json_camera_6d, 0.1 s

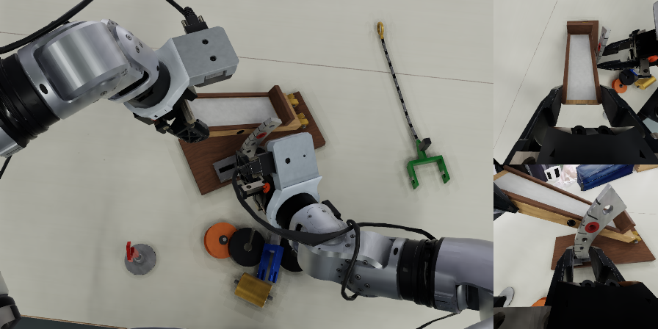R 4 -12 675, -45 -57 68, 89 -27 37, 22. L -61 -57 613, 33 19 93, 39 86 -32, 52. Camera 681, 0 -35 -94
{"right": {"position": [0.004, -0.012, 0.675], "rotation": [0.031, -0.774, -0.632, 0.891, -0.266, 0.368], "gripper": 0.022}, "left": {"position": [-0.061, -0.057, 0.613], "rotation": [0.860, -0.468, -0.204, 0.394, 0.862, -0.320], "gripper": 0.052}}

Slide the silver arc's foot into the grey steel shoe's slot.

{"right": {"position": [-0.006, -0.008, 0.674], "rotation": [0.027, -0.777, -0.629, 0.883, -0.276, 0.379], "gripper": 0.012}, "left": {"position": [-0.061, -0.058, 0.613], "rotation": [0.860, -0.468, -0.204, 0.394, 0.862, -0.320], "gripper": 0.041}}
